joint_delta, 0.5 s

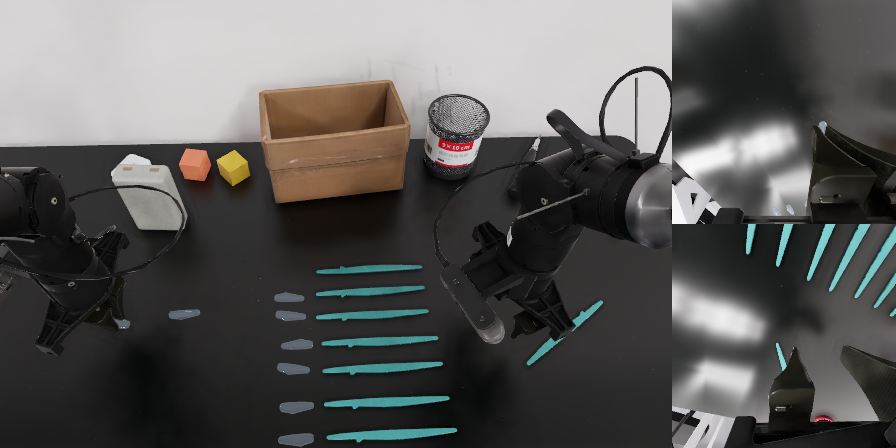R joints 25 104 -65 0 52 -90, 309 -167 53, 3 -3 -100, 90 43 1, 55. L joints -2 101 -57 1 49 -73, 305 300 44, 1 0 -100, 96 -27 1, 8. Camera 22 29 593, 61 0 -79, -1 -100 -1

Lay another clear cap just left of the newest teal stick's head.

R457441590489467399501 L478506477501521389492
